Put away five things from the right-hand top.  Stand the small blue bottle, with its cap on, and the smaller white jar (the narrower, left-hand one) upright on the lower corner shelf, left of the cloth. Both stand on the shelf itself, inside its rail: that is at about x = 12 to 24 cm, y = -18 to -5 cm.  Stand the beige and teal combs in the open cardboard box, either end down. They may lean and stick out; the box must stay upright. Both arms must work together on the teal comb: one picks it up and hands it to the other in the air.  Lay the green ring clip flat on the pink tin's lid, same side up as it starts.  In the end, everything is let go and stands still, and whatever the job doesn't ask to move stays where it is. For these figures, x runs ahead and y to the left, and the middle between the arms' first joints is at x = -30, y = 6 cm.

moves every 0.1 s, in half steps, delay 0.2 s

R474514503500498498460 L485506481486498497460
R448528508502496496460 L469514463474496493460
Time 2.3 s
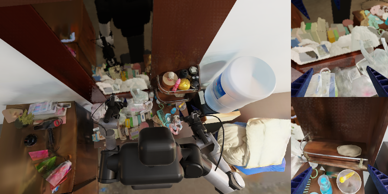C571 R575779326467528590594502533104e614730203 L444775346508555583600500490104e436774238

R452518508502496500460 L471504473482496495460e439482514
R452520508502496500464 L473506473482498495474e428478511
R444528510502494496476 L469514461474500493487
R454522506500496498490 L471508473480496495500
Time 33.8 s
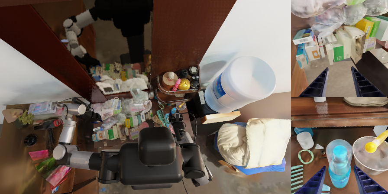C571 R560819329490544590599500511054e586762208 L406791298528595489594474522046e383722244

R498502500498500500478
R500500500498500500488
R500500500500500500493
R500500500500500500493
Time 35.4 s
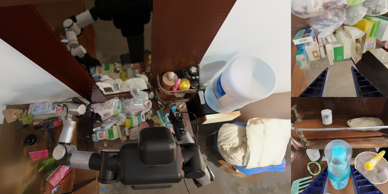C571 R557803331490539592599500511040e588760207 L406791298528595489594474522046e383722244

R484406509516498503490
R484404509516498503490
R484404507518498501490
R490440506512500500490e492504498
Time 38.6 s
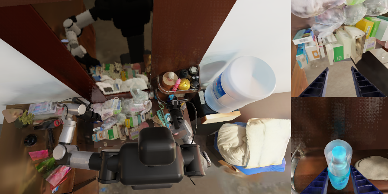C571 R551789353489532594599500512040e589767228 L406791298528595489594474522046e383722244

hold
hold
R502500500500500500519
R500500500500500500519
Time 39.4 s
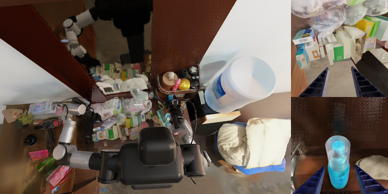C571 R551790353489533594599500512058e589767229 L406791298528595489594474522046e383722244

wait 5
R505494472
R508488442504500500500
R507494426502494500500
R501502424498490500500
R500502438498490500500
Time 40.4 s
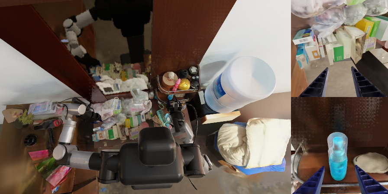C571 R552788346488531594599500513058e590765222 L406791298528595489594475522046e383722244

R486518445488488496511
R474534445478486489511
R477524463482490491506
R471526473480492489500
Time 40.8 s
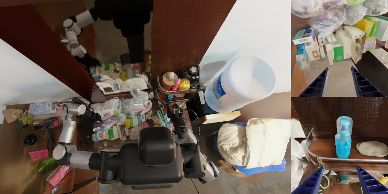C571 R550791333481538591598498521065e596759214 L406791298528595489594475522046e383722244

R461536475473490483500
R453540472471486483500
R455538474471486483500
R457538474471488481500
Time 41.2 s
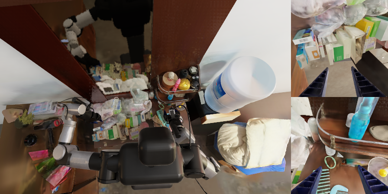C571 R544798326480556581596492528068e598760221 L406791298528595489594475522046e383722244

R457534478471490481500e455536574
R461532481469488483500
R463530485469488483500
R468528487471490481500
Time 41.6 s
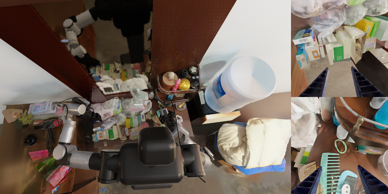C571 R536807321483575564591487539068e592766236 L406791298528595489594475522046e383722244

R466528487471488481500
R470526489471488481500
R472524491469488481500
R472524491469488481500
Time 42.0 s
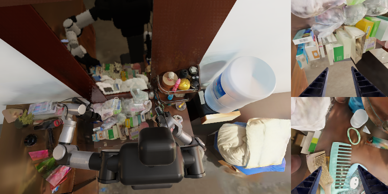C571 R530813317490589544586485549068e582769253 L406791298528595489594475522046e383722244

R474524491469490481500e493444626
R490514500485494485500
R496510506488494488500
R486516492480492487500e474470551
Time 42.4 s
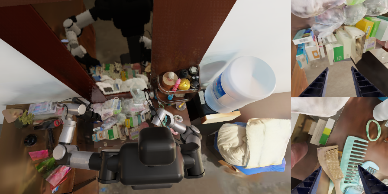C571 R524818314499597523580487559068e575764272 L406791298528595489594475522046e383722244

R486514497482492487500e472466553
R494508502490496492500
R494506498492498494500
R490508494490496494500
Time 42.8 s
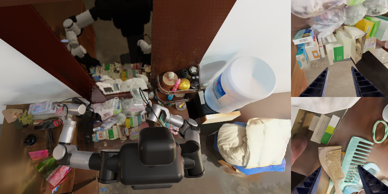C571 R522820314506599513576487564068e571758282 L406791298528595489594475522046e383722244

R490510494488496494500e485470535
R492508496488496494500e487462542
R498506504490496492500
R494508500490496494500
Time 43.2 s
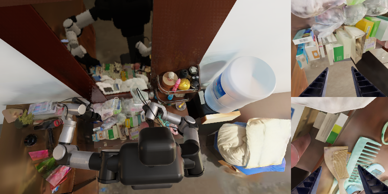C571 R520822312510599505574489567068e568755286 L406791298528595489594475522046e383722244

R496506498496498496500
Re500488512
Re504488510
hold
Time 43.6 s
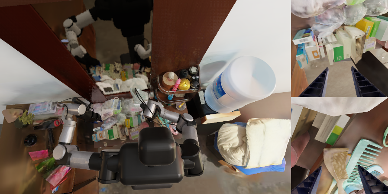C571 R519823313513599501572490568068e564752289 L406791298528595489594475522046e383722244

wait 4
R500504496
R500508494
R500510494
R500512494e505478518
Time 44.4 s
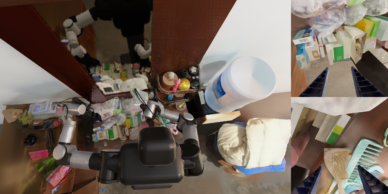C571 R519823312514599501572489569068e565750291 L406791298528595489594475522046e383722244

R500512494e507472522
R508508502
R504510500
R502512500
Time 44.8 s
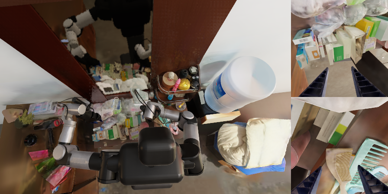C571 R519825311513599501572489569068e566748293 L406791298528595489594475522046e383722244

R502512498e499480514
R500512498e497476518
R506510508
R504510502
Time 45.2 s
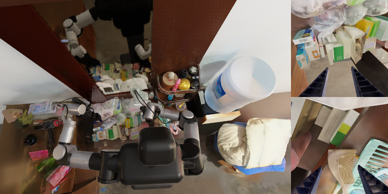C571 R519828310513599501572490569068e566746293 L406791298528595489594475522046e383722244

R502508502
R500510500
R500510498e496488510
R500510498e496486510
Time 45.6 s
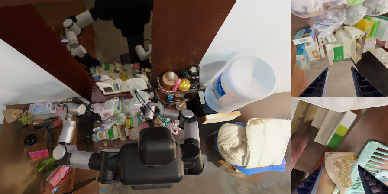C571 R520829311514599501572489568068e566745295 L406791298528595489594475522046e383722244

R506506506
R504508504
R502506502
R500500500
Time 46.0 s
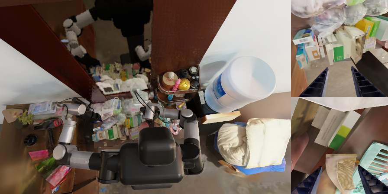C571 R519831311514599501572489569068e566744295 L406791298528595489594475522046e383722244

hold
R500498500
hold
hold
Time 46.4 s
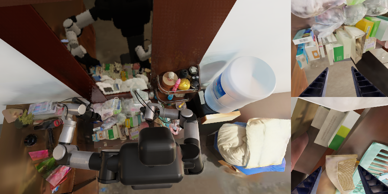C571 R519831311514599501572489569068e565744295 L406791298528595489594475522046e383722244

hold
R502498500498500502500
R500496500494500506500
R500498502496500504472
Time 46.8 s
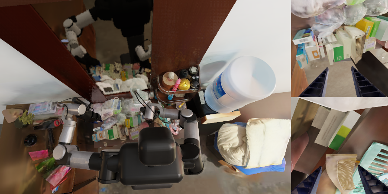C571 R519831310514599501572490569068e566744295 L406791298528595489594475522046e383722244

R502500500500500502472
R500502498500500500484
R500502498500500500487
R500502498500500500487
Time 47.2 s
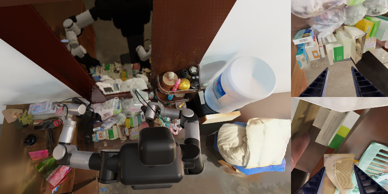C571 R519830311511599499572492569054e567743296 L406791298528595489594475522046e383722244

R500502498500500500487
R500482498
R498464498
R494436500
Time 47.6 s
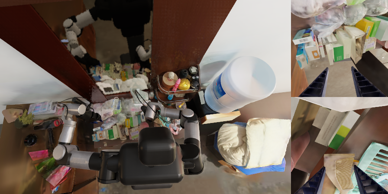C571 R520830310512599499572492569054e567743296 L406791298528595489594475522046e383722244

R490416496
R490444500e503462520
R494482504e499476514
R504498504
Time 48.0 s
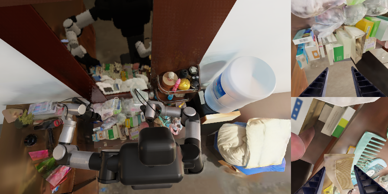C571 R518817309511599499572493569054e568739298 L406791298528595489594475522046e383722244

hold
hold
hold
hold
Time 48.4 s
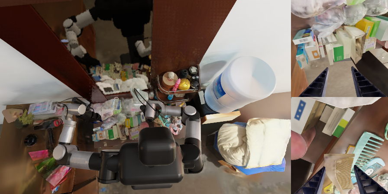C571 R518817309512599499572492569054e569736299 L406791298528595489594475522046e383722244

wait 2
R474482491503492514490
R449464480507484526490
R437456474509482532490
R439456472509482532490
R441458474509482532490e526488499
R439458474509480532490e524492497
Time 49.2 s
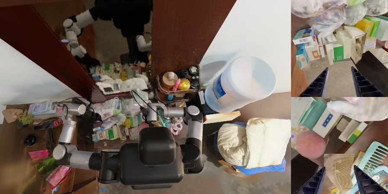C571 R508810306493600505565501576054e573735299 L406791298528595489594475522046e383722244

R441456476509480530490
R439456472509480532490
R441458474509482532490
R441462474509482532490
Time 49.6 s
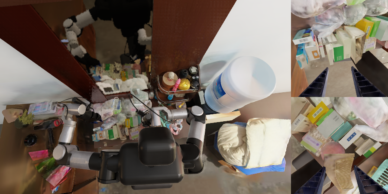C571 R496801301470595509553509584054e578734298 L406791298528595489594475522046e383722244

R465478485505488518490
R467484483503488518490
R451476478507484526490
R443476472509484530490
